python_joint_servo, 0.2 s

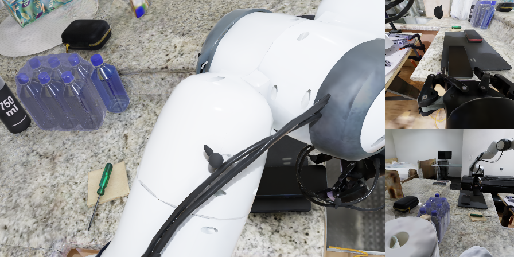R joints -43 43 -5 -102 42 90 23, 419 -220 34, 5 89 -46, 100 -6 -1, 87. Camera -144 -184 789, 69 21 -69, 6 -97 -24
arm.servo_j([-0.759, 0.743, -0.095, -1.789, 0.735, 1.571, 0.395])
arm.gripper.move(0.087)

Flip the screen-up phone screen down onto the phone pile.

arm.servo_j([-0.758, 0.757, -0.093, -1.785, 0.737, 1.584, 0.391])
arm.gripper.move(0.088)
